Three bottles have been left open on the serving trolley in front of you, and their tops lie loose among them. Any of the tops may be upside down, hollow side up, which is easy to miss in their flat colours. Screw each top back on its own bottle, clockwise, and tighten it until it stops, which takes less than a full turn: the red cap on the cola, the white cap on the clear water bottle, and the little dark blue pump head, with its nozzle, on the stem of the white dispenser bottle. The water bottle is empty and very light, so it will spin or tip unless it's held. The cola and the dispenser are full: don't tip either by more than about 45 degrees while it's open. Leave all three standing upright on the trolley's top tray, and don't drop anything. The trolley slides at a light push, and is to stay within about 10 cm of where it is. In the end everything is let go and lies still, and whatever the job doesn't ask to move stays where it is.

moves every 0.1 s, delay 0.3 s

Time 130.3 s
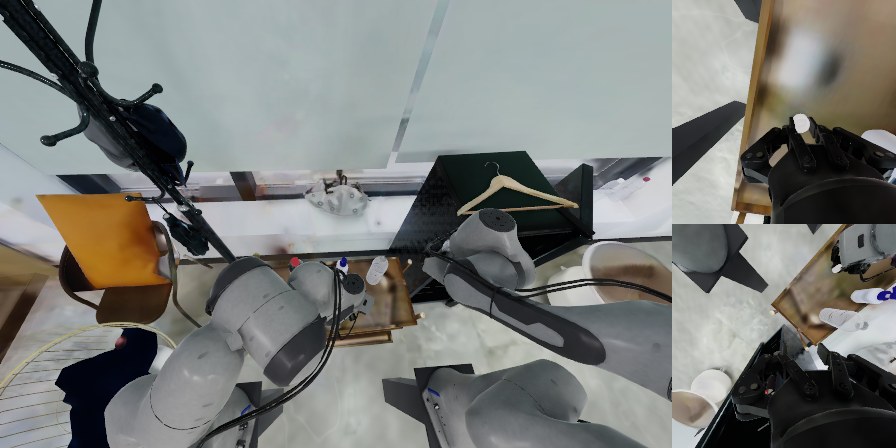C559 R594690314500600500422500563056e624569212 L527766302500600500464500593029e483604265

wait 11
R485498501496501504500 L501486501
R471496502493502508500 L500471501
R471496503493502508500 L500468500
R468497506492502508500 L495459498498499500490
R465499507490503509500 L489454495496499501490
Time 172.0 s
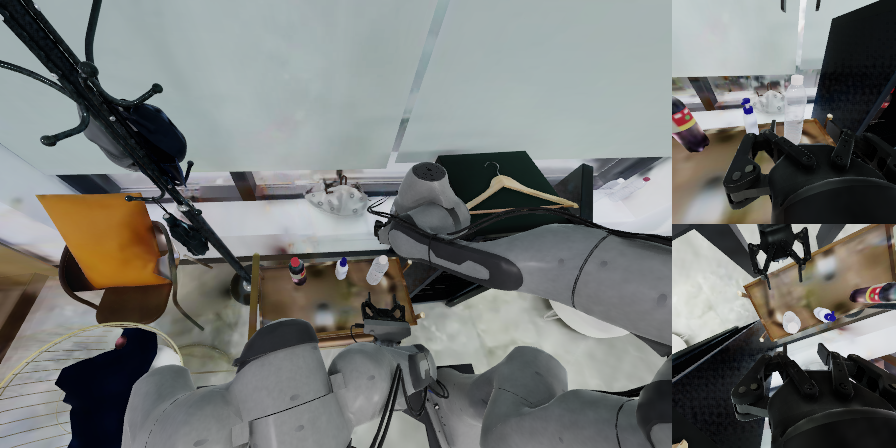C559 R559681337499600500404499527056e610566240 L558721309506526596600501494088e496599236

hold
hold
hold
hold
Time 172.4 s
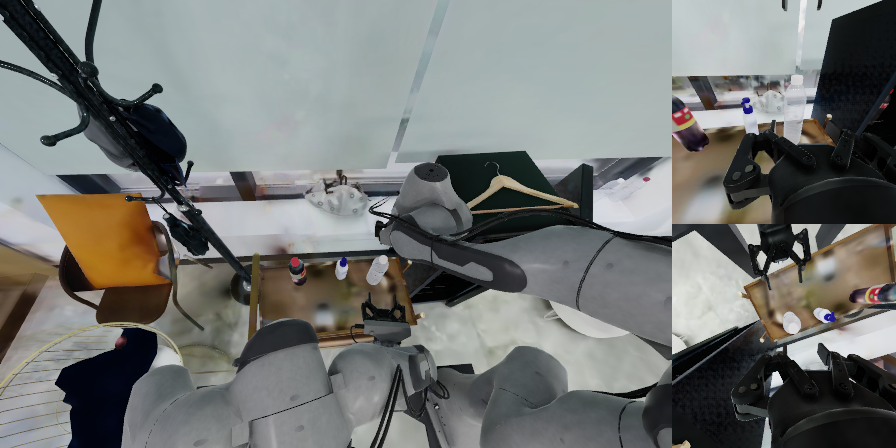C559 R559680336498600500404499527056e611566239 L558721308506526596600500494088e496599236

R499501502
R499501502
R499501502
R499501502
R499501502
R499501502
R499501502
R499501502
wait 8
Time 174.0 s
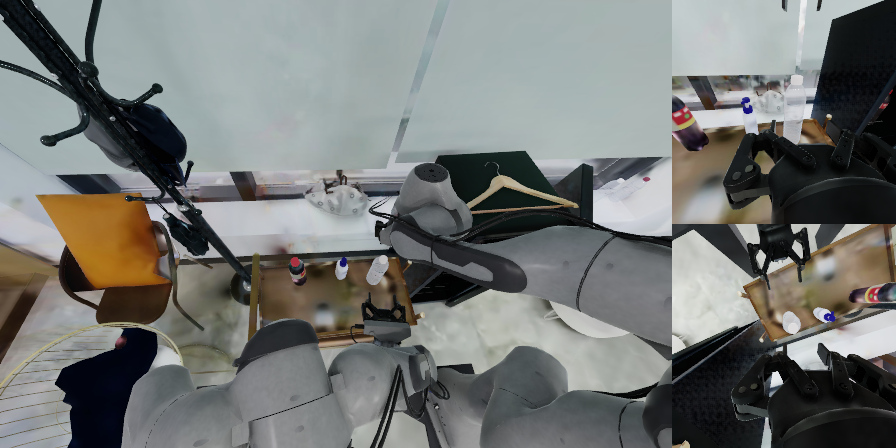C559 R559680336498600500404498527056e611566239 L558721308506526596600500494088e496599236

hold
hold
hold
hold
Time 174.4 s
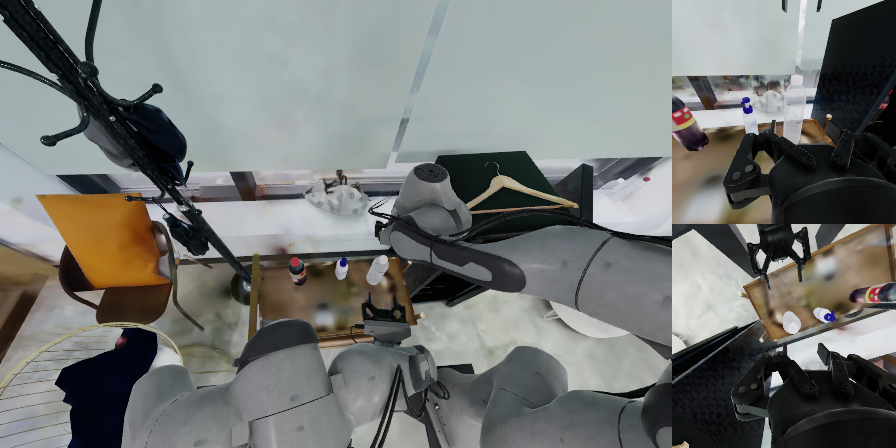C559 R559681336498600500404498527056e611566239 L558721308506526596600500494088e496599236

done
